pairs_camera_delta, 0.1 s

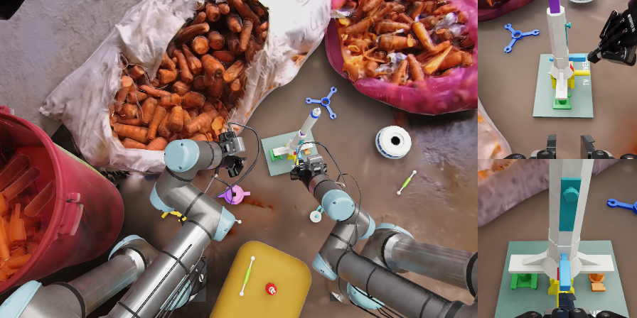R 219 16 1177, -15 -36 92, 97 -22 8, 0. L 7 -13 1055, 48 -1 88, 28 95 -14, 26. Camera 1265, 0 -24 -97

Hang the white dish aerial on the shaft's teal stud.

R: position x=+2 y=+7 z=-1 rotation rx=+0.0 ry=+0.1 rz=+0.0 grip=+1 | L: position x=+0 y=+0 z=+0 grip=-1
